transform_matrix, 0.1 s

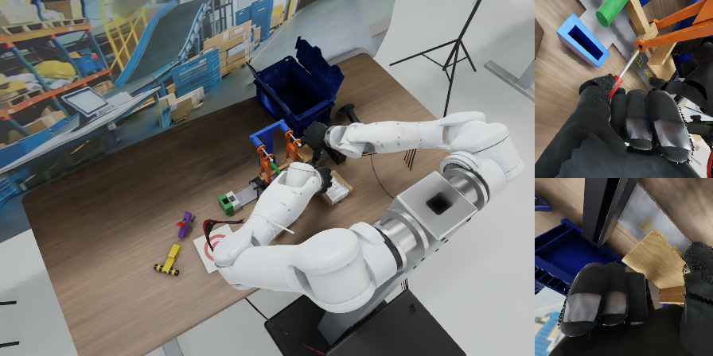R 468 -159 56, 0 16 -99, -100 2 1, 58, tips -32 -102 195, -25 -183 195, -19 -128 102, 4 -122 105, 16 -120 95. L 361 -63 57, 44 13 -89, -3 -99 -16, 11, tips -11 122 191, -15 149 193, -21 118 118, -1 114 120, 10 115 110. Camera -109 453 1187, 43 -31 -85, -58 -81 0
right matrix: -0.020 -1.000 -0.004 0.468 -0.986 0.019 0.163 -0.159 -0.163 0.007 -0.987 0.056; gripper: 0.058; thumb: -0.032 -0.102 0.195; index: -0.025 -0.183 0.195; middle: -0.019 -0.128 0.102; ring: 0.004 -0.122 0.105; little: 0.016 -0.120 0.095
left matrix: 0.896 -0.028 0.443 0.361 -0.094 -0.987 0.128 -0.063 0.433 -0.157 -0.888 0.057; gripper: 0.011; thumb: -0.011 0.122 0.191; index: -0.015 0.149 0.193; middle: -0.021 0.118 0.118; ring: -0.001 0.114 0.120; little: 0.010 0.115 0.110

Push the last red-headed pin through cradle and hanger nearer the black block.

right matrix: -0.021 -1.000 -0.003 0.468 -0.986 0.020 0.164 -0.159 -0.164 0.006 -0.986 0.056; gripper: 0.050
left matrix: 0.896 -0.021 0.443 0.370 -0.089 -0.987 0.134 -0.062 0.434 -0.160 -0.887 0.057; gripper: 0.000; index: -0.015 0.150 0.193
